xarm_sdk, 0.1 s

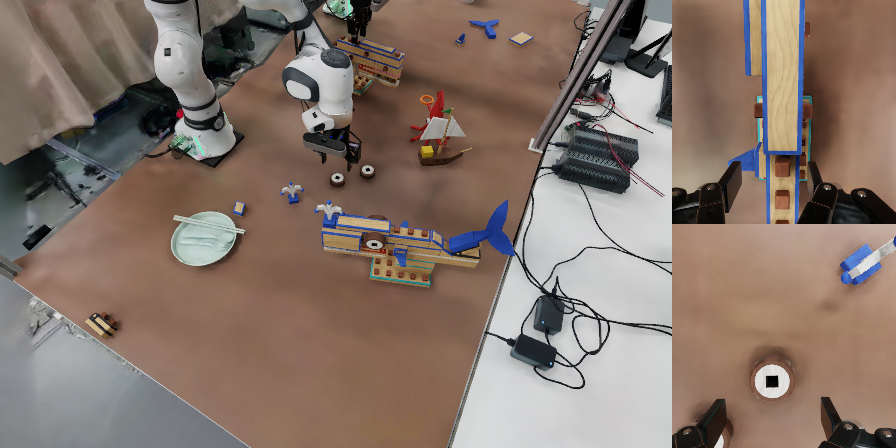R 449 -465 73, -1 0 -100, -99 -10 1, 80. L 275 22 196, -1 -1 -100, -4 -100 1, 59. Camera 838 -1160 901, -28 50 -82, 88 48 -1
right.set_servo_cartesian([448.5, -464.7, 73.3, 179.7, -0.1, -84.1])
right.set_gripper_position(771)
left.set_servo_cartesian([274.5, 22.3, 195.9, 179.5, 0.6, -2.3])
left.set_gripper_position(564)

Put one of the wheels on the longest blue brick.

right.set_servo_cartesian([452.6, -468.2, 39.2, 180.0, -0.1, -84.1])
right.set_gripper_position(775)
left.set_servo_cartesian([278.4, 15.1, 169.9, 180.0, -0.1, -2.8])
left.set_gripper_position(400)
